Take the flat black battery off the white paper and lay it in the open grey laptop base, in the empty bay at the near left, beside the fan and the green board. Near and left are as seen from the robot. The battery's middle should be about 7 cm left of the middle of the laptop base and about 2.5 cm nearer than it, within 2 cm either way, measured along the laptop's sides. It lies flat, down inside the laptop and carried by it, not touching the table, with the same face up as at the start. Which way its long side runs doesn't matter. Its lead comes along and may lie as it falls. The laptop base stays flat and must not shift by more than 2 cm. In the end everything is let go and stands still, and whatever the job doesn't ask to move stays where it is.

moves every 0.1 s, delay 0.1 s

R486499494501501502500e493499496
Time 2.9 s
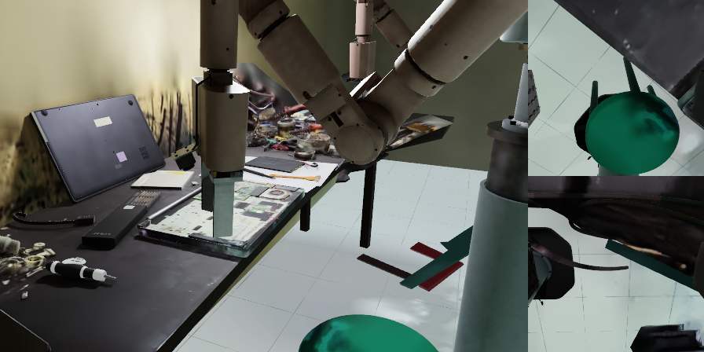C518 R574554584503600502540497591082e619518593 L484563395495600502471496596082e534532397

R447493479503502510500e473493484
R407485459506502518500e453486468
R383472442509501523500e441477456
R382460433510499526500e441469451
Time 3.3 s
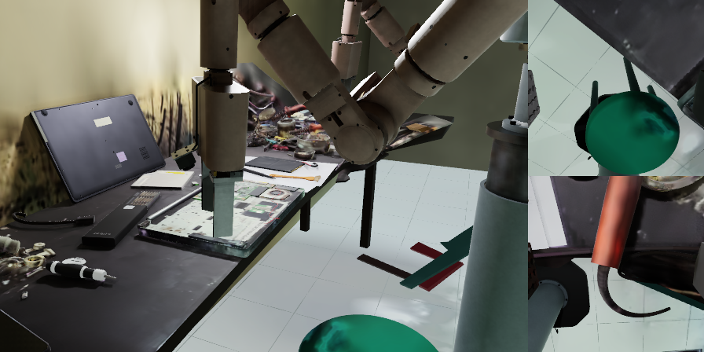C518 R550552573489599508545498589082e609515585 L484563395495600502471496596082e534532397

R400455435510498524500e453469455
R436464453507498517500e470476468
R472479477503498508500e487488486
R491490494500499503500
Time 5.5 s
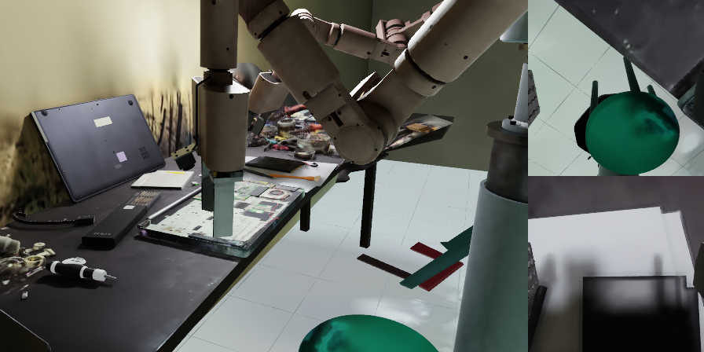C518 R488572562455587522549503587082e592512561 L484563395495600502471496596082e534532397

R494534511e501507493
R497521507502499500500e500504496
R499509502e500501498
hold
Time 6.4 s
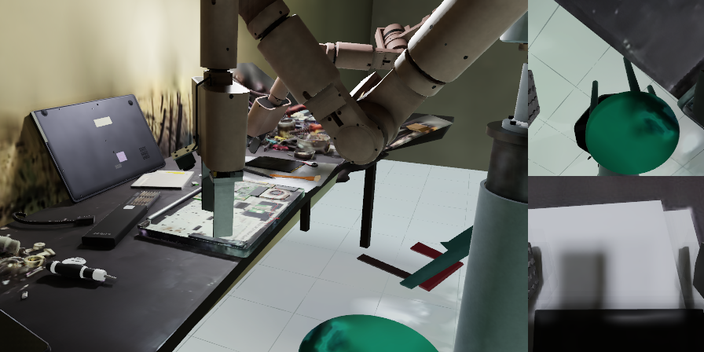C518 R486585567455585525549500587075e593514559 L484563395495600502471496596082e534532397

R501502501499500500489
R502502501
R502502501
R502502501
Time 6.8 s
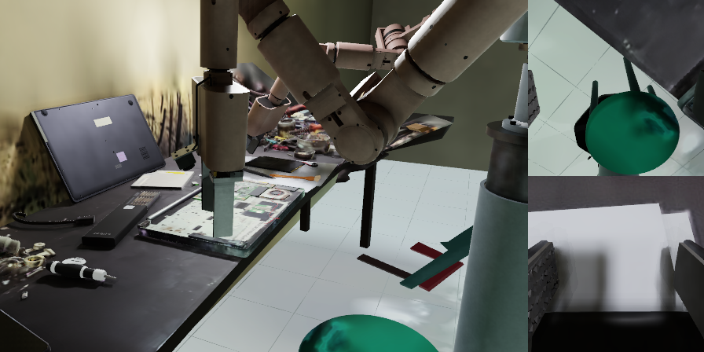C518 R486585567454585525548500587060e593515559 L484563395495600502471496596082e534532397

R502502501
R501502501
R501502500
R501502500
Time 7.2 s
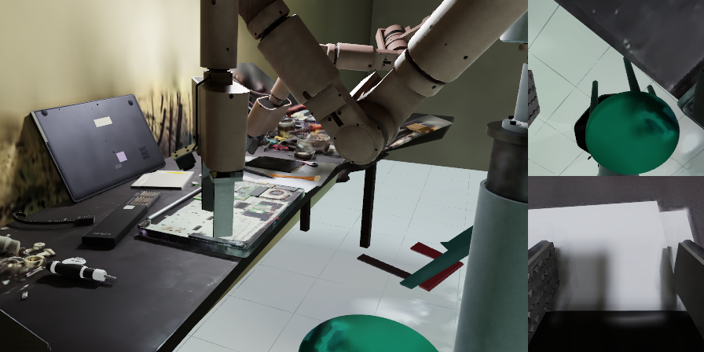C518 R486585567454585525548501588059e593515559 L484563395495600502471496596082e534532397

R500503500
R500503501
R500503500
R500503500
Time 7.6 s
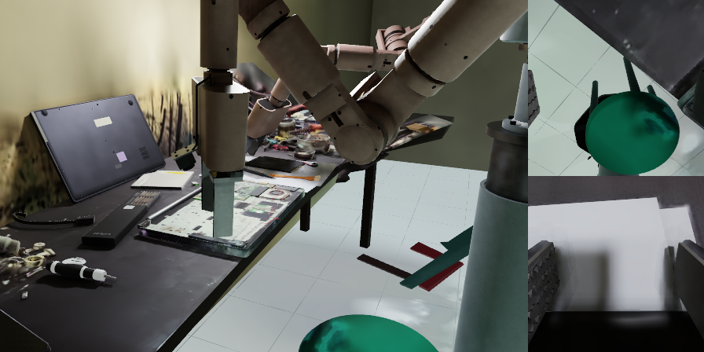C518 R486586567454585525549501587059e593515559 L484563395495600502471496596082e534532397

R501503500
R501503500
R500503500
R500503500
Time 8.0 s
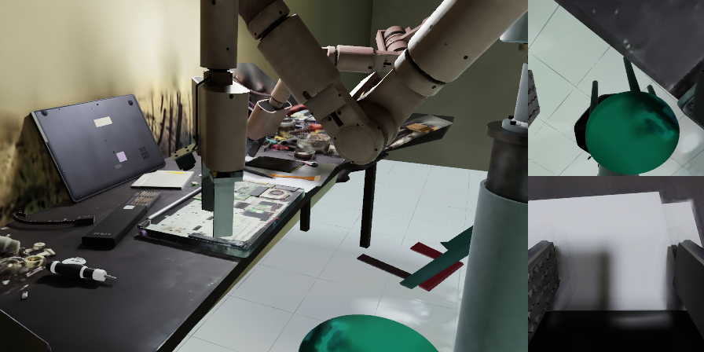C518 R486587567454585525549501587059e594516559 L484563395495600502471496596082e534532397

R500502500
R500502500
R500503500
R500503500
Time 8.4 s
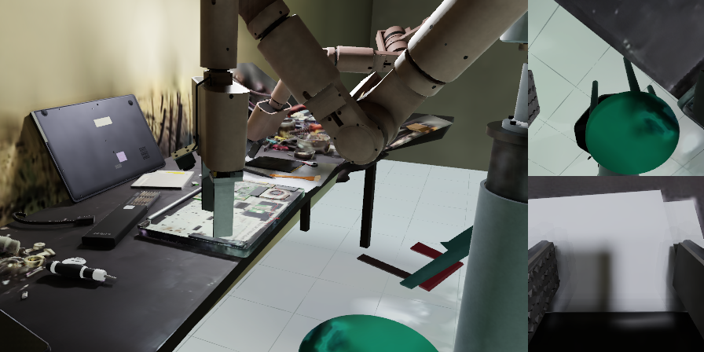C518 R486588567454585525549501587059e594516559 L484563395495600502471496596082e534532397

R500500500
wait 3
R500499500
R500498500
R501499500
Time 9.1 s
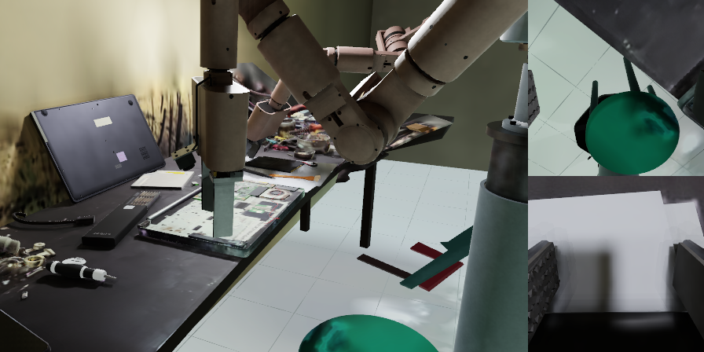C518 R486588567454585525549501587059e594516559 L484563395495600502471496596082e534532397

R502499499
R502500499
R502500499
hold
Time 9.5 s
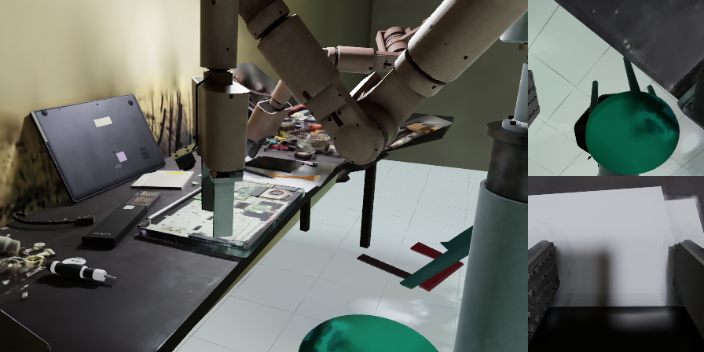C518 R487588567454585525548501588059e594516559 L484563395495600502471496596082e534532397

hold
hold
hold
R502500500
R504500499
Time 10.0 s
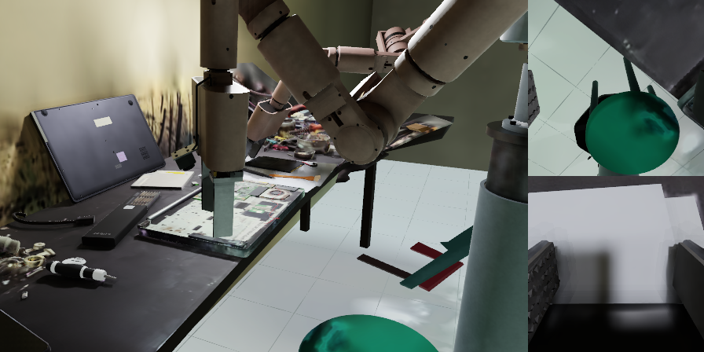C518 R487588567454585525548501588059e594517559 L484563395495600502471496596082e534532397

R508500497501499500500
R512500495
R509501497
R509502497
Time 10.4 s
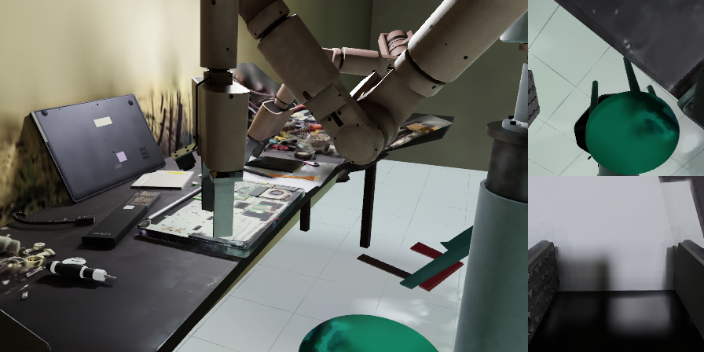C518 R490587565453585525548500588059e597519561 L484563395495600502471496596082e534532397

R511501495
R509501497
R509501497
R511501495
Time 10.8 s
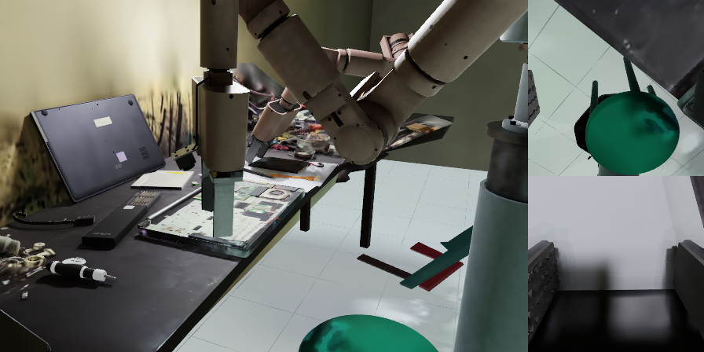C518 R493587564453585525548500588059e599522563 L484563395495600502471496596082e534532397

R509502497
R509501496
R512500495500499500500
R509501497
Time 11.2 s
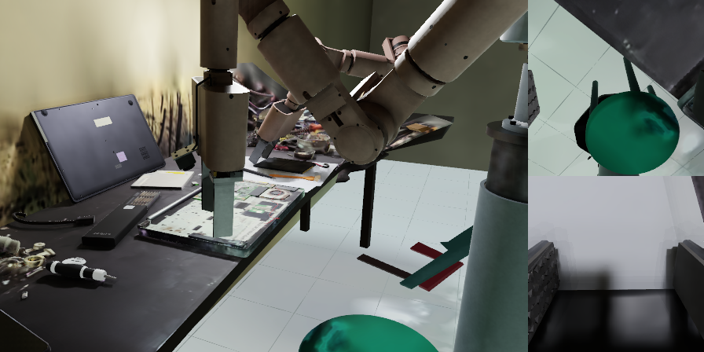C518 R497587562453585525548500588059e601524565 L484563395495600502471496596082e534532397

R509502497
R511501495
R509501497
R509501497
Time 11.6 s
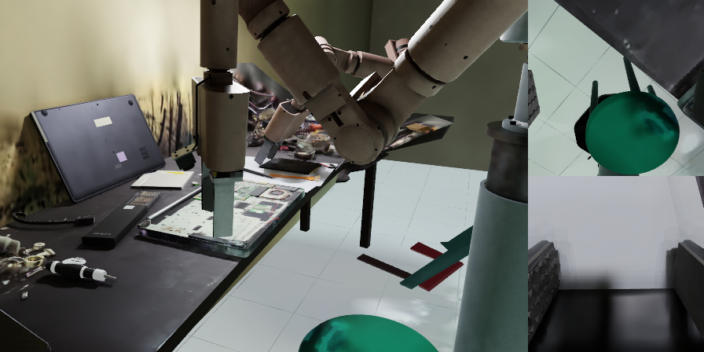C518 R501587561453585525547500588059e604526567 L484563395495600502471496596082e534532397

R512501495
R509501497
R509501497
R512501495
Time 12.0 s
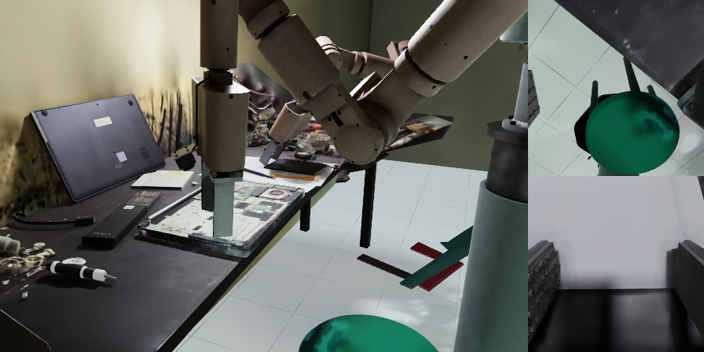C518 R504587559453585525547500588059e606527568 L484563395495600502471496596082e534532397

R509502496
R509501497
R512500495
R509502497
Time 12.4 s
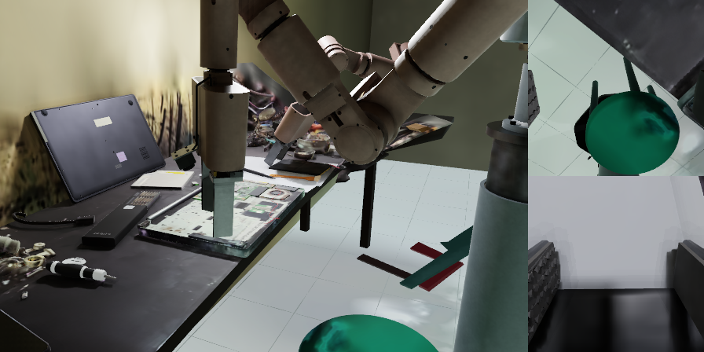C518 R508587558453585525547500588059e608529569 L484563395495600502471496596082e534532397

R509502496
R512500495
R509501497
R509501497
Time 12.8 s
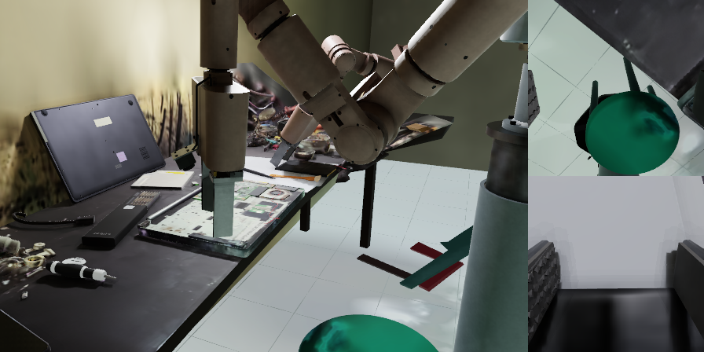C518 R512587556453584525547500588059e611530570 L484563395495600502471496596082e534532397

R512501495
R509502497
R509501497
R512501495
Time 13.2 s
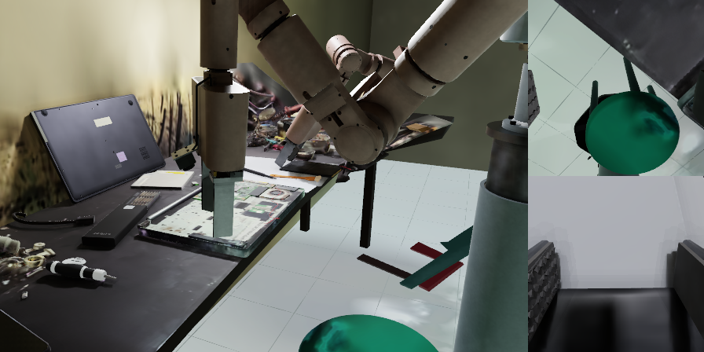C518 R515587555453584525547500588059e612531571 L484563395495600502471496596082e534532397

R509501496
R506501497
R507501498
R506494498
